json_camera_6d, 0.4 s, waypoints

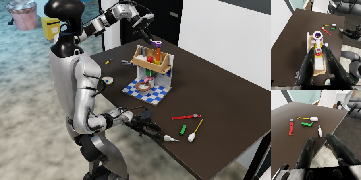R 95 179 1002, 88 44 19, -12 59 -80, 31. L 72 -234 1142, 59 80 12, -54 50 -67, 14. Camera 783, 0 -80 -60
{"right": {"position": [0.095, 0.179, 1.002], "rotation": [0.462, -0.676, -0.574, -0.122, 0.592, -0.796], "gripper": 0.031}, "left": {"position": [0.072, -0.234, 1.142], "rotation": [0.594, -0.335, -0.732, -0.543, 0.504, -0.672], "gripper": 0.014}}

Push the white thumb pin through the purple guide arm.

{"right": {"position": [0.129, 0.203, 1.010], "rotation": [0.462, -0.674, -0.577, -0.130, 0.592, -0.796], "gripper": 0.030}, "left": {"position": [0.072, -0.234, 1.142], "rotation": [0.593, -0.335, -0.732, -0.543, 0.504, -0.671], "gripper": 0.000}}
